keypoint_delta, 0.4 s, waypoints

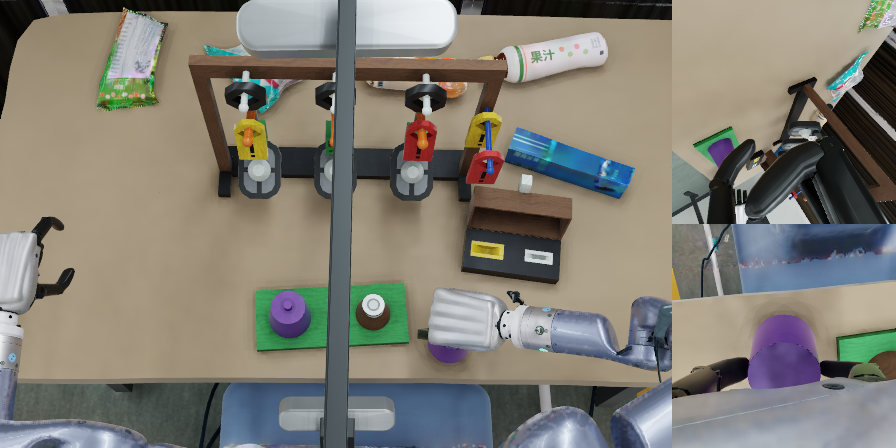R 173 1207 315, 0 100 -1, -100 0 10, 55, tips -13 84 139, -25 125 153, -27 73 96, -43 81 86, -57 79 69. L -384 1102 407, 64 59 49, -15 -54 83, 55, tips 24 79 132, 44 123 147, 37 72 86, 53 78 76, 67 77 62. Camera 1278, 0 93 38, 100 0 0

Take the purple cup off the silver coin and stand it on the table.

R504505497484500502517500499i500500500m500500500 L500500500500498504501503496t500501499i500499500m500500500
